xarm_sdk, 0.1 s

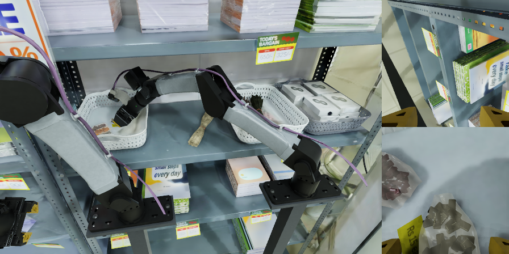R 436 297 21, 22 71 -67, 95 -31 -2, 58. L 22 482 5, 49 -11 -86, 85 -17 50, 39. Camera -348 139 521, 80 -13 -59, -16 -99 0
right.set_servo_cartesian([436.5, 296.6, 21.3, -178.2, -47.7, 70.5])
right.set_gripper_position(529)
left.set_servo_cartesian([21.9, 482.4, 5.0, 149.7, 0.5, 78.5])
left.set_gripper_position(360)

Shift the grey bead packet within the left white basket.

right.set_servo_cartesian([435.1, 287.4, 94.0, -174.8, -53.1, 74.2])
right.set_gripper_position(530)
left.set_servo_cartesian([22.0, 482.5, 5.0, 149.7, 0.5, 78.4])
left.set_gripper_position(368)
